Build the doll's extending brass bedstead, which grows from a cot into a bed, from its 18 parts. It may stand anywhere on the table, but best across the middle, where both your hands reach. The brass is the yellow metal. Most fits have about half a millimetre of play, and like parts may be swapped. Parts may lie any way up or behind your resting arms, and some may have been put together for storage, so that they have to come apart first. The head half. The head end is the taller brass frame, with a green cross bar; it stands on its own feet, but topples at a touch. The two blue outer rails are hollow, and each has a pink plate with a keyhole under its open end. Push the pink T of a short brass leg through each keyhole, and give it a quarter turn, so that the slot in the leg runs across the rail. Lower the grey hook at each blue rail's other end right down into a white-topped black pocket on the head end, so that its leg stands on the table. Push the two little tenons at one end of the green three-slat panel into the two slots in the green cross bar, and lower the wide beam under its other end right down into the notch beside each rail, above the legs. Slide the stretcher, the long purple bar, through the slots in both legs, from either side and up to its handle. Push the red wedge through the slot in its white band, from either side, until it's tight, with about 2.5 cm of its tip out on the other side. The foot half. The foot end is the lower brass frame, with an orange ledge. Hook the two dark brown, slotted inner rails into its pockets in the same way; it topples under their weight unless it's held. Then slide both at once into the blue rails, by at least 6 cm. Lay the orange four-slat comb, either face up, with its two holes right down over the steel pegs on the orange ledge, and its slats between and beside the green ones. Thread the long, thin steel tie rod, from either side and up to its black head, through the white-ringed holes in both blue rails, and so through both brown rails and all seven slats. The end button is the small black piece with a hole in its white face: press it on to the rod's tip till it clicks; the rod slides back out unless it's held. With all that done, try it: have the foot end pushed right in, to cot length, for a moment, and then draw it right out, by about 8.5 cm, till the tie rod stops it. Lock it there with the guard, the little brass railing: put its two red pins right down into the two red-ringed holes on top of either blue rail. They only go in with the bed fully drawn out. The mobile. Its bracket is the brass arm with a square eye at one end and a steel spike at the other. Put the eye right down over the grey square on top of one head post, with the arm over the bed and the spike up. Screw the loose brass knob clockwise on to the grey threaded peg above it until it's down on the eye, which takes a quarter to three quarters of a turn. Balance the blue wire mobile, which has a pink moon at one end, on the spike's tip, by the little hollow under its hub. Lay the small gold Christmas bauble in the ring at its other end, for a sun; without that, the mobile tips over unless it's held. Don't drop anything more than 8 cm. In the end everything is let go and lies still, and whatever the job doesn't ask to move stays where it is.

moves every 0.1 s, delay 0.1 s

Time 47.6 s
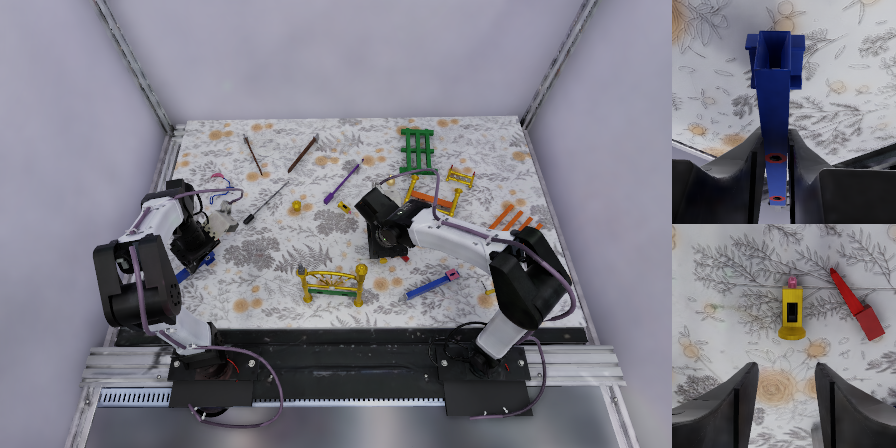C560 R521724357497591540599499510036 L401726350499600496573498431013

hold
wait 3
R497502505502500501500
R495503510503499502500
R496511515504500502500
